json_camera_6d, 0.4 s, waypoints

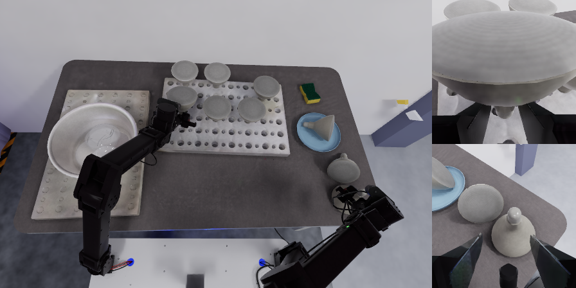R 475 183 802, 45 -18 87, 69 70 -21, 60. L -137 -129 975, 27 -47 84, 94 30 -13, 33. Camera 925, 7 -44 -90
{"right": {"position": [0.475, 0.183, 0.802], "rotation": [0.569, -0.695, -0.440, 0.688, 0.695, -0.209], "gripper": 0.060}, "left": {"position": [-0.137, -0.129, 0.975], "rotation": [0.189, -0.828, -0.527, 0.944, 0.301, -0.133], "gripper": 0.033}}

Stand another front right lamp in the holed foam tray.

{"right": {"position": [0.491, 0.183, 0.800], "rotation": [0.530, -0.709, -0.465, 0.688, 0.680, -0.253], "gripper": 0.061}, "left": {"position": [-0.139, -0.134, 0.992], "rotation": [0.199, -0.827, -0.526, 0.946, 0.302, -0.116], "gripper": 0.000}}
